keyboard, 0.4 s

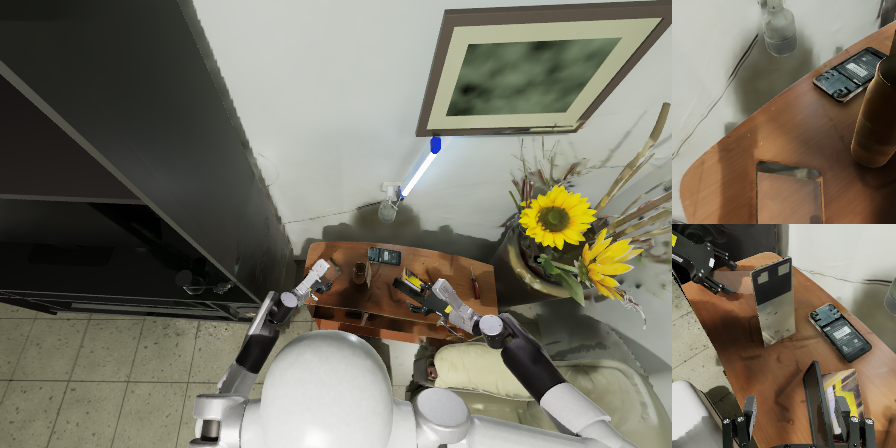R 243 1070 262, -62 57 54, 65 0 76, 69. L -74 1189 360, 43 69 58, 74 11 -67, 60. Camera 1223, -2 90 44, 100 2 0

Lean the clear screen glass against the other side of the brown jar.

L> d1 r16 s11 i8 e13 j8 x11
